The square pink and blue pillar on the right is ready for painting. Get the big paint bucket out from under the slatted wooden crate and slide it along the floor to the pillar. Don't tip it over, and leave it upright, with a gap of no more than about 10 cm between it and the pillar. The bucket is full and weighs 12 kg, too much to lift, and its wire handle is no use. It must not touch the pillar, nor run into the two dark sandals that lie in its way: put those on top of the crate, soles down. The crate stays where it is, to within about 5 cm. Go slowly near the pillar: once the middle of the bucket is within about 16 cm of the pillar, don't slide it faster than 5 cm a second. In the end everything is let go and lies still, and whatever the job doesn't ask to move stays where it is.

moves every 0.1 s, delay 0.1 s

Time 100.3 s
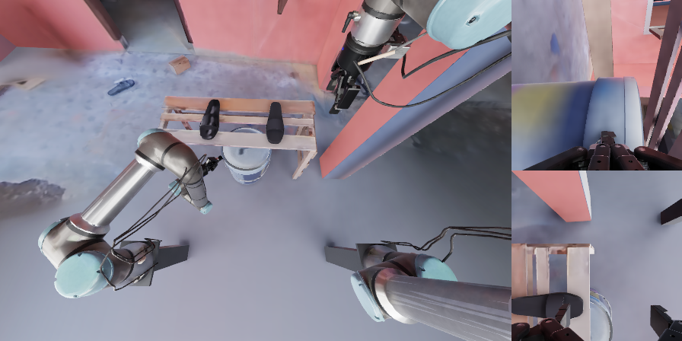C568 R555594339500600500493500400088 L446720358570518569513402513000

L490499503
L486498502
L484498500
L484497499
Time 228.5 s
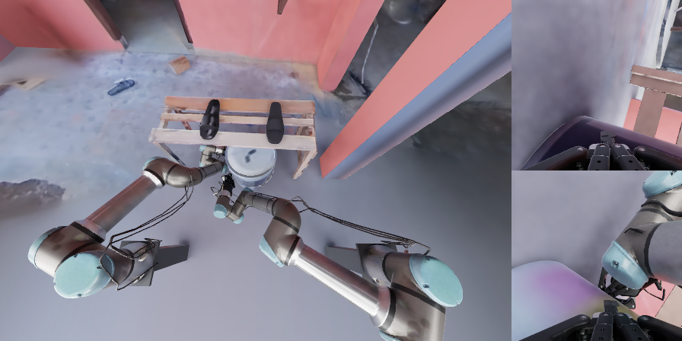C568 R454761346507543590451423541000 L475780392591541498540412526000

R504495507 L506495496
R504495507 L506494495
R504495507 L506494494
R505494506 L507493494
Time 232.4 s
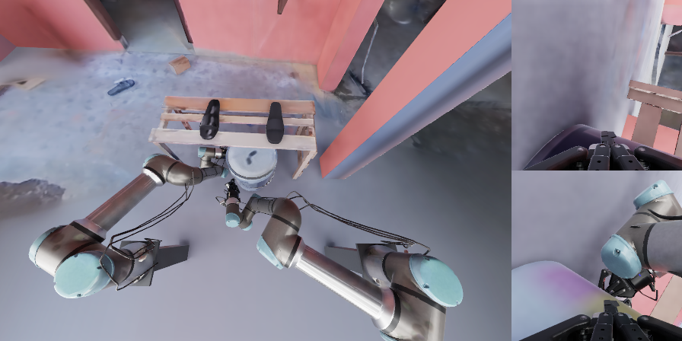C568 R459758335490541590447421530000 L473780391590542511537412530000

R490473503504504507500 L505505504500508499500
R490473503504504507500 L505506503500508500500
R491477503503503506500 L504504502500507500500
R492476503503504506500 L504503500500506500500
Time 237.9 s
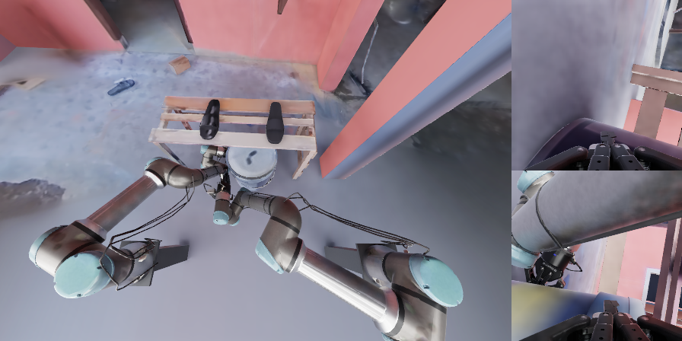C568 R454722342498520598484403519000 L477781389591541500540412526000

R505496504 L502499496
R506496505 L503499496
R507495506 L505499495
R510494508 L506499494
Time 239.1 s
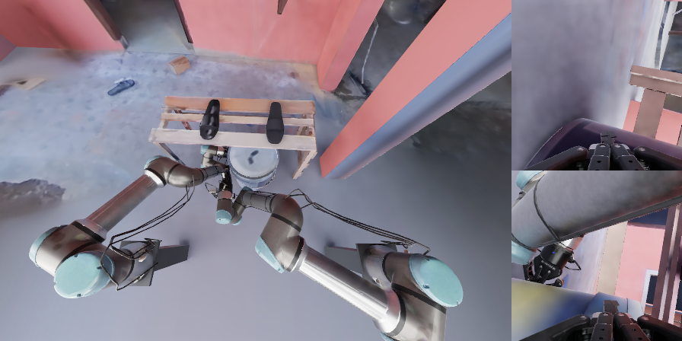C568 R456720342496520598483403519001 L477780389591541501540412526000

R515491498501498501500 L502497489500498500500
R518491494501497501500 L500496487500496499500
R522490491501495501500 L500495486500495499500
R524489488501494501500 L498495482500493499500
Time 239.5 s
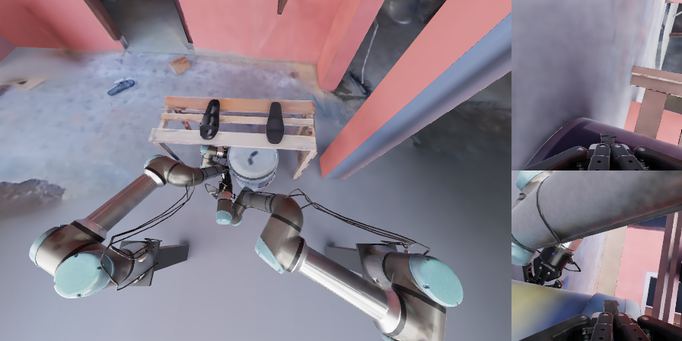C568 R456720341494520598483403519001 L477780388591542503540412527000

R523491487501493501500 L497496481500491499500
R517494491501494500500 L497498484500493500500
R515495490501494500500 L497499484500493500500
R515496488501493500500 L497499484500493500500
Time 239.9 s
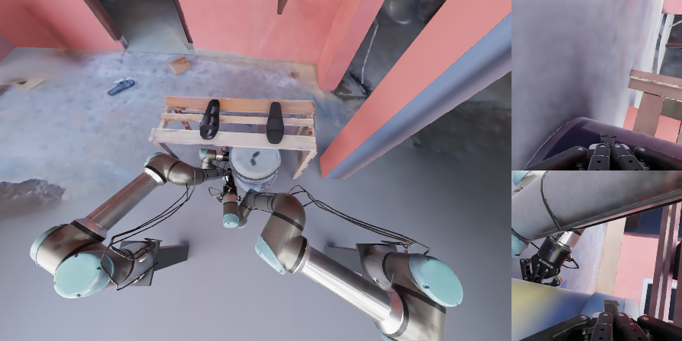C568 R459718337488520597483403518001 L476779384590542509538412529000

R516495489501494500500 L499500486500494499500
R517495489501494500500 L499500485500493499500
R516495488501493500500 L499500484500493499500
R513495491501495500500 L499501487499494500500
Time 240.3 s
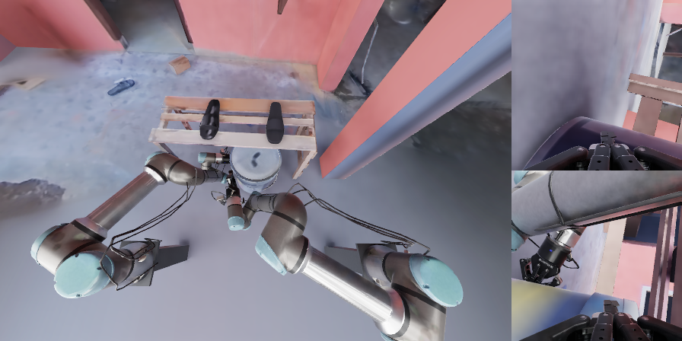C568 R462718333482520596481403516001 L475779381590541515535412531000

R514495489501494501500 L498501485499493500500
R514495488501494501500 L498501484499493500500
R512495491501495501500 L498501486499494500500
R515495489500494501500 L498500485500494500500
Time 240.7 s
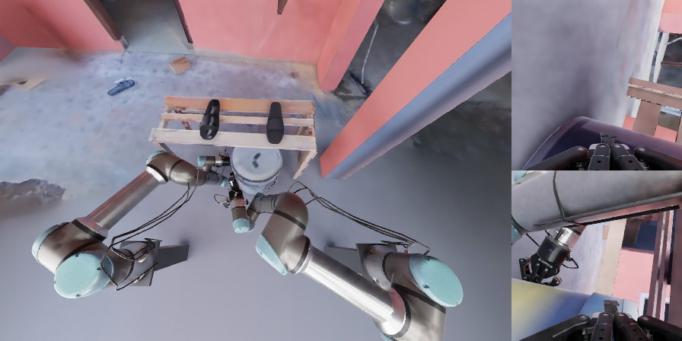C568 R463718330477520595480403515001 L474779379589541520533412534000

R520495485501492501500 L499500483500493500500
R523495487501492501500 L501500486500495500500
R529494483501490501500 L502500483500493499500
R533494479501487501500 L501500478500490500500
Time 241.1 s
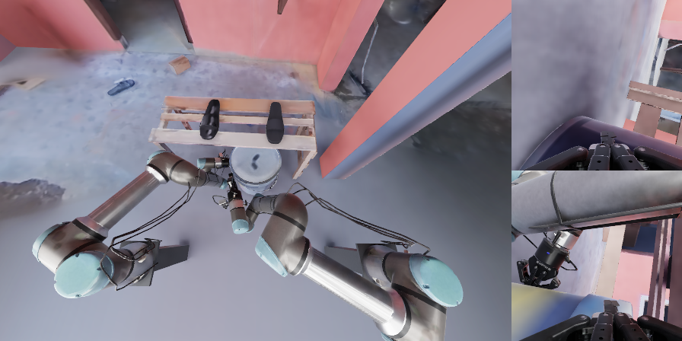C568 R462718328475520595480403515000 L474779377588542523532412535000

R500500500500500500500 L500500500500500500500
R500500500500500500500 L500500500500500500500
R491500502500503500500 L498500509
R489500504500504500500 L498500511500504500500
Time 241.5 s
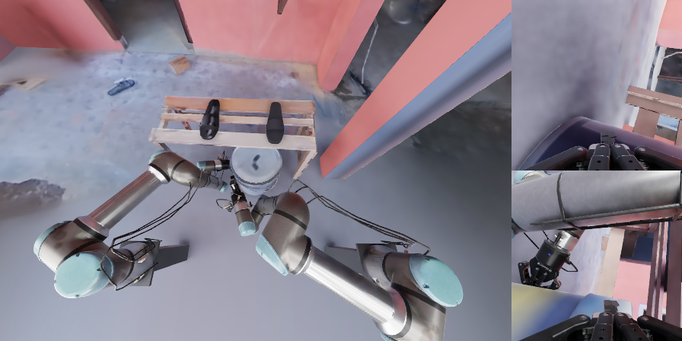C568 R464717326469520593480403514000 L473779376587542528530412536000

R488502506500503500500 L497501515
R492503503 L496503511
R494503502 L497503508
R497503500 L497503504
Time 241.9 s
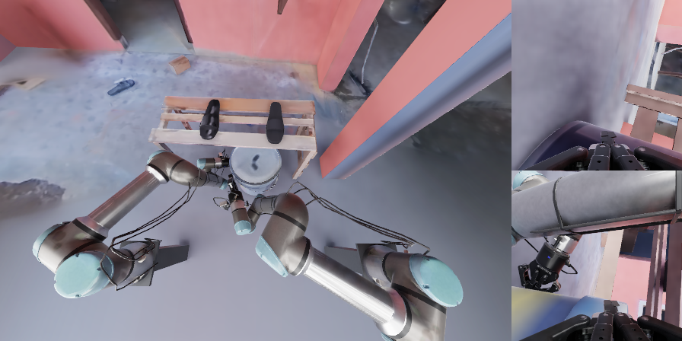C568 R461717327472519594481403514001 L473778379588541525531412535000

R498503500 L497503502
R499503499 L497503501
R500503499 L498504500
R500503499 L498503500
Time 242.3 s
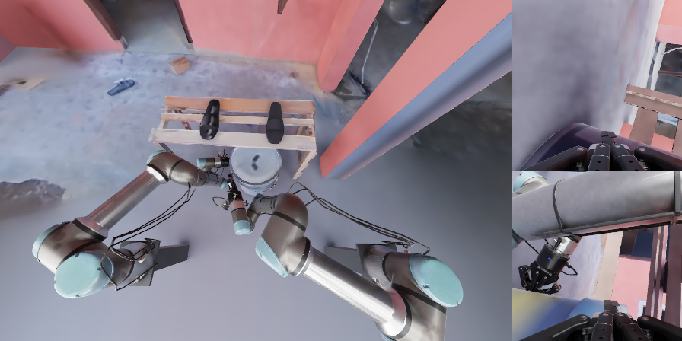C568 R461717327472519594481403514001 L473778380588541525531412535000

R500503499 L498503500
hold
hold
hold
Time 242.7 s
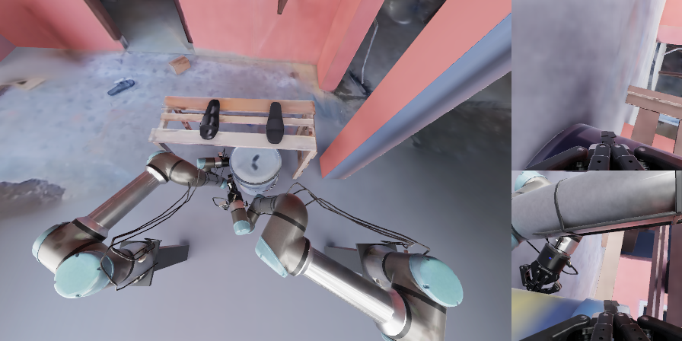C568 R461718327472520594480403514001 L473779380587542525532412535000

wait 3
R499503500500502500500 L502502500
R499506500500503500500 L503504501500501500500
R498509500500505500500 L504506501500502501500
R497511500500505500500 L504508501
R497511500500505500500 L504508501500503501500
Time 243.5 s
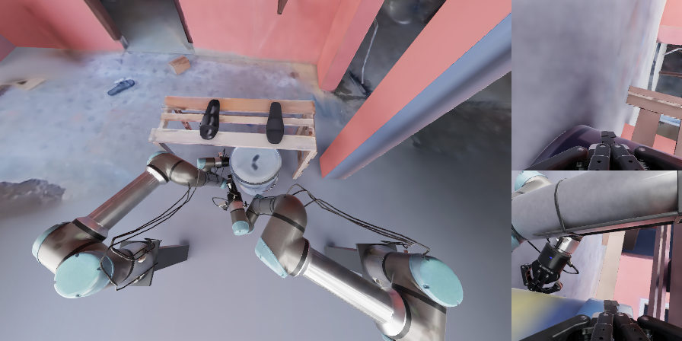C568 R460719327474520595481403515001 L473780380587542525532412535000

R498509500500504500500 L504507501
R499509501500504500500 L504506500
R500508502500503500500 L504505499
R501508502500503500500 L504504498500502500500
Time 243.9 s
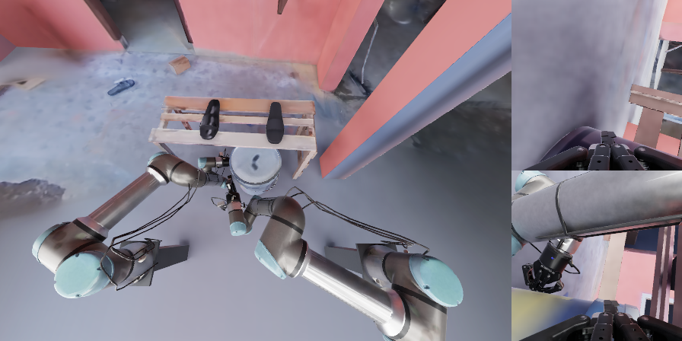C568 R460721327478520595481403516001 L474782380588542523533412535000

R502507502 L504503497
R502507502500503500500 L504503497
R502506502 L503503497
R501506502 L503502497
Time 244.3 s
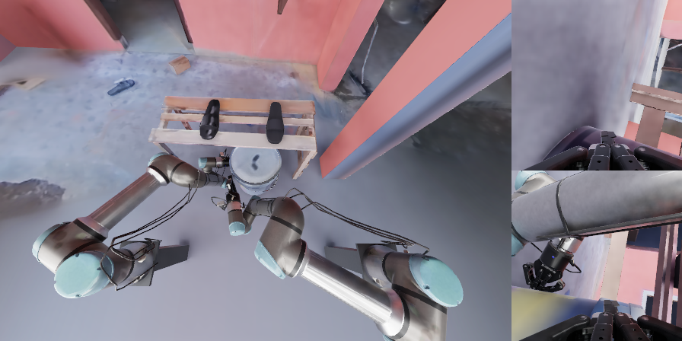C568 R460723328480520596482403516001 L474783380588542522534412534000

R501505501500502500500 L503502497
R501505501 L503502497
R502503501 L503501497
R502502501 L503500497
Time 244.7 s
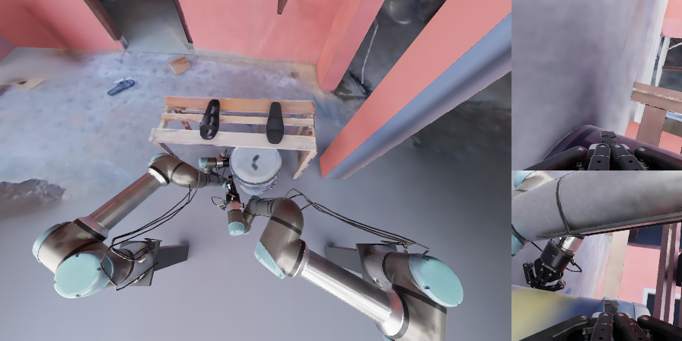C568 R460724328482520596482403516001 L475783379588542522534412534000

R503500502 L503500497
R503500502 L503499497
R504499502 L503499496
R504499502 L503499497
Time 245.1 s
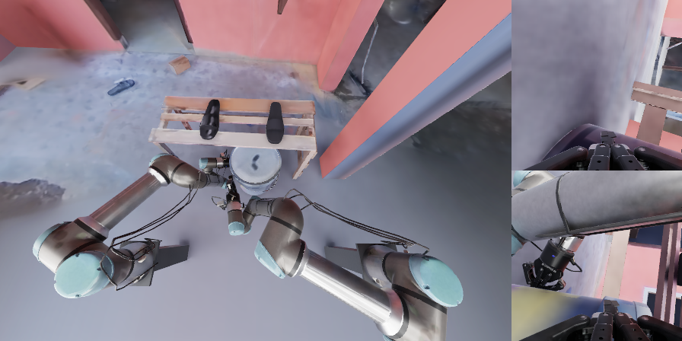C568 R461725328482520596482403516001 L475783379588542522534412534000

R503498502 L503498497
R503497503 L503497498
R502496503 L503496498
R502496503 L503496499
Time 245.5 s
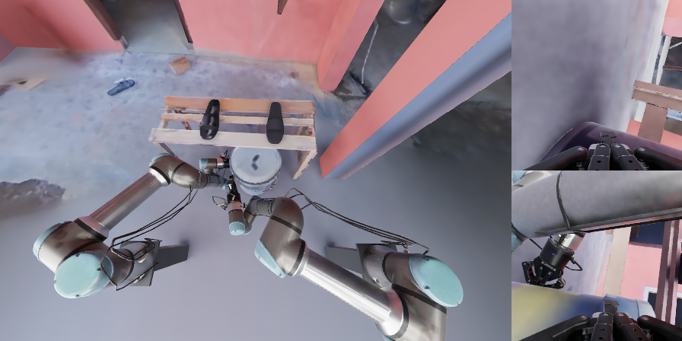C568 R462725329482520596482403517001 L476784378588543522534412534000

R501496502 L503496499
R501496502 L502497500
R501496502 L502497500
R501496502 L502497500
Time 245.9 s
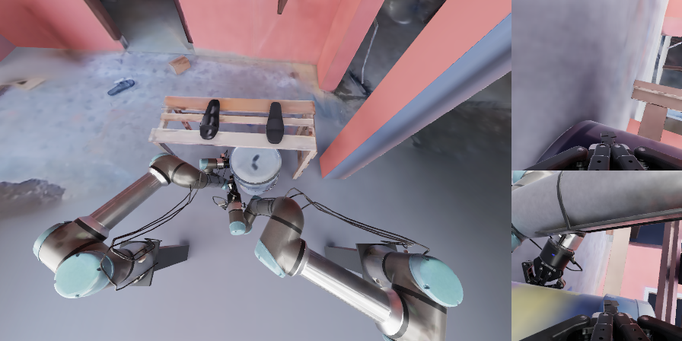C568 R462725328482520596482403517000 L476783378588543522534412534000

R501496502 L502498500
R501496502 L502498500
R501496503 L501498500
R501497503 L501498500
R501497503
R501496503
R502495504
R503495504
R503495504
R503494505
R504494505
R504493505 L501500500
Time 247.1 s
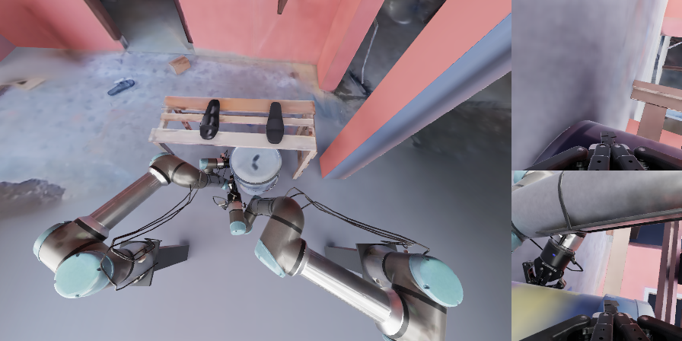C568 R462725329481520596481403517000 L476783378588542522534412534000

R504493505 L502501500
R504493505 L502501500
R504492505 L502501500
R505492505 L501502499
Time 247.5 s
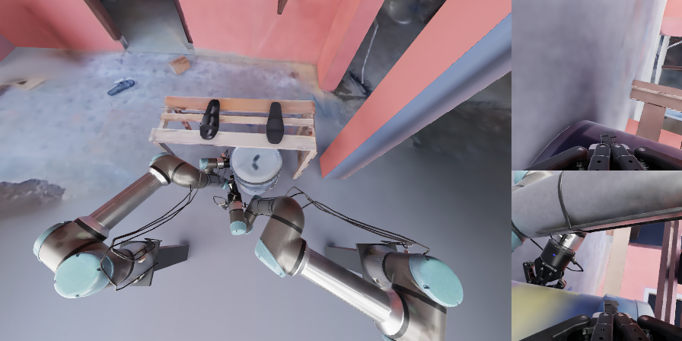C568 R462724329481520596481403517000 L477782378588542522534412534000

R505492505 L500503499
R504493505 L500503499
R504493505 L500503499
R504494506 L499503498
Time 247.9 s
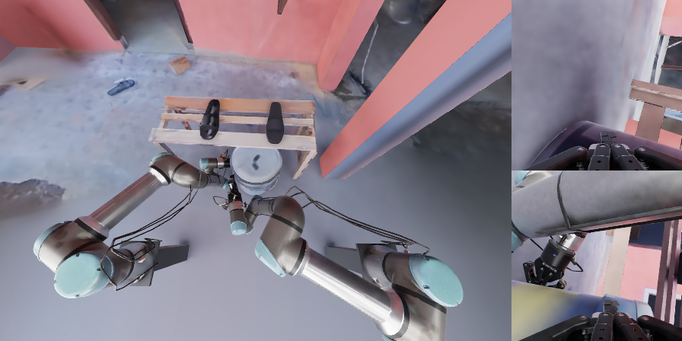C568 R463724329481521596481403517001 L477782378588542522534412534000

R504494506 L499503498
R500500500500500500500 L500500500
hold
R499500499 L500500501
L500500502
R498500499 L499500503
R497500499 L498500503
R497500499 L497500503
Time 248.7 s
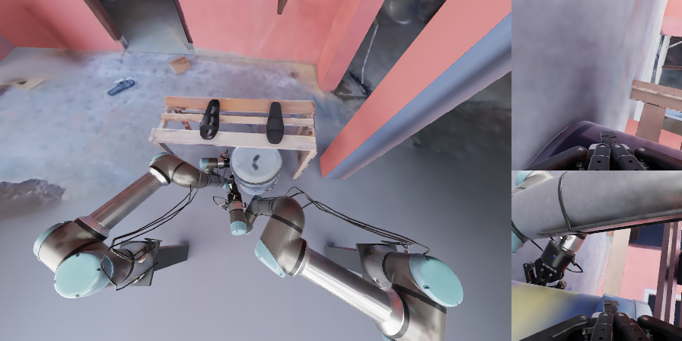C568 R462724328481521596481403517001 L477782378588542522534412534000

L497500503
L497500502
L497500502
L498500502
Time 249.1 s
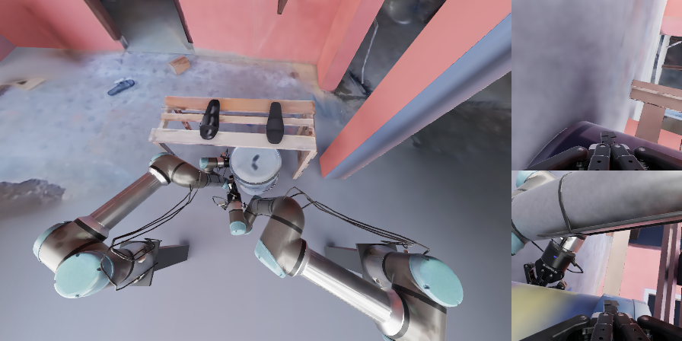C568 R462724328481521596481403517001 L477782379588542522534412534000

L498501501
L498501501
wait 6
R501499501 L501500499
R502498502 L503500498
R503497503 L504500497501501500500
R504495504 L505499496
R503494506 L506499496
R504493507 L506499496
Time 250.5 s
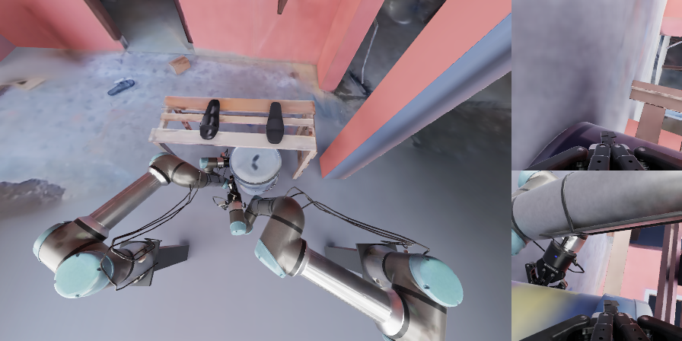C568 R462724328480521596481403517000 L477782378588542522534412534000

R506491508 L506499496
R507489509501501502500 L506498496501501500500
R508489509 L506497496
R509489509 L506497496
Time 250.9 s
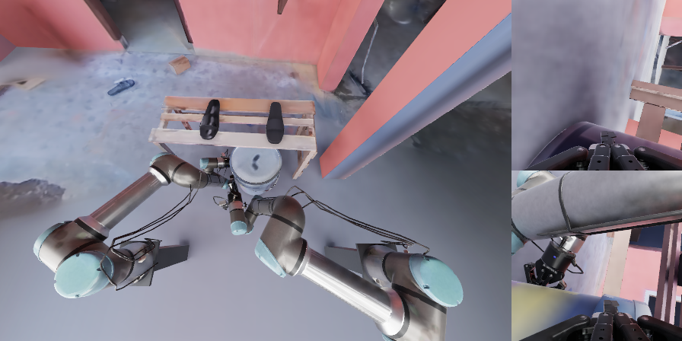C568 R462724328480521596480403517001 L477782378588542522534412533000

R509488510 L506496496
R510488510 L505496496
R510488510 L505496496
R509488509 L505496496
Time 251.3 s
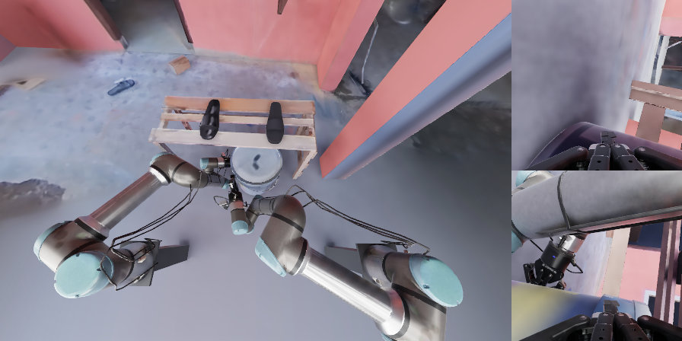C568 R464723329479521596481403517001 L478781379588543523534412533000

R509489508 L505496495
R509489506 L506496495
R509490504501500500500 L506497494500500499500
R509491502 L506498493500499499500
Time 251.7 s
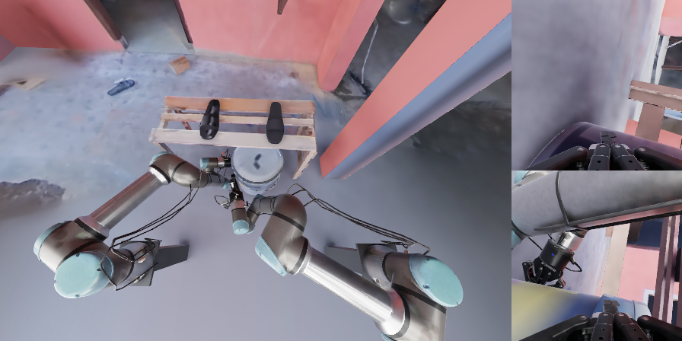C568 R465722329479521596481403517001 L478781378588543523534412533000

R508491500501498501500 L505499492500498499500
R508492498 L504499490500498500500
R509492496501497501500 L503499489500497500500
R509493495501497501500 L502499487500496500500
